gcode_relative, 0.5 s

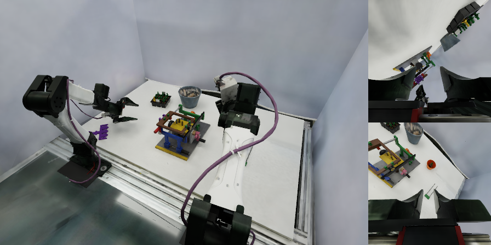R 275 -231 268, 80 43 -41, 58 -73 35, 30. L 307 280 95, 67 -41 -62, 74 33 59, 71. Camera -290 -340 692, 68 37 -63, 47 -88 -1

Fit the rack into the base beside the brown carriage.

T1 G91 G1 X-2.7 Y2.7 Z3.3 A0.3 B-0.4 C0.7 S30.8
T2 G91 G1 X-34.1 Y59.5 Z-6.8 A6.0 B13.8 C11.7 S71.4
